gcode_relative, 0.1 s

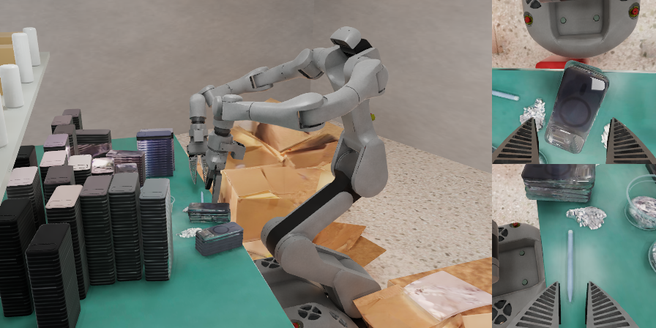R 513 -238 59, 13 48 -87, 97 -25 0, 34. L 538 13 108, 15 -12 -98, 5 99 -11, 96. Camera 1012 1684 855, -32 -88 -34, -94 34 0

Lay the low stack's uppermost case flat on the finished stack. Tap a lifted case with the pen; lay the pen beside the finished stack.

T1 G91 G1 X2.2 Y-1.4 Z1.7 A-0.1 B-0.3 C-0.1 S36.0
T2 G91 G1 X1.6 Y-1.5 Z-0.3 A1.3 B-0.5 C-1.4 S96.5
